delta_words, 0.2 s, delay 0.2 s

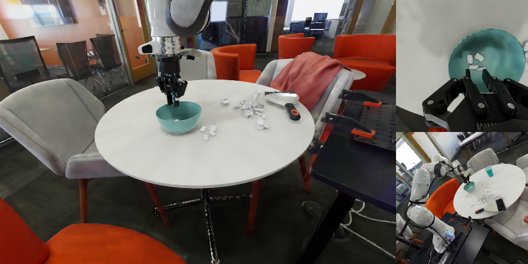R -107 252 610, -3 100 0, 77 3 -64, 30. Camera 347, -3 54 84, 100 6 0

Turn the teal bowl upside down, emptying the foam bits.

R right 41 up 20 near 30 tipnear 13 ccw 6 tipleft 13 open 8
